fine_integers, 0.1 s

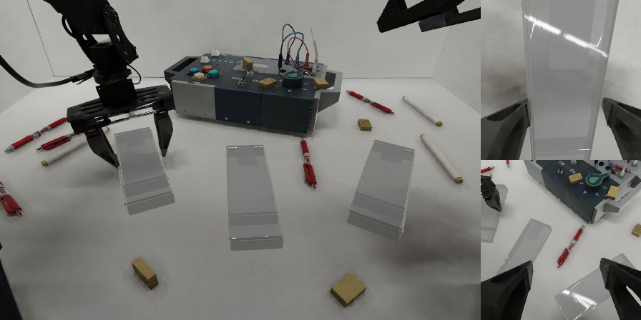R 212 -163 255, 60 41 -69, 49 -87 -9, 68. L 296 181 35, 3 -6 -100, 40 -91 7, 68. Camera -104 13 312, 81 0 -59, -1 -100 0
21177,-16330,25512,-25836,-6191,-10598,6840,29567,18127,3469,30121,6315,277,6840

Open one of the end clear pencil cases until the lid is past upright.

21182,-16327,25524,-25834,-6189,-10601,6840,29477,18085,2953,30562,6278,-25,6840
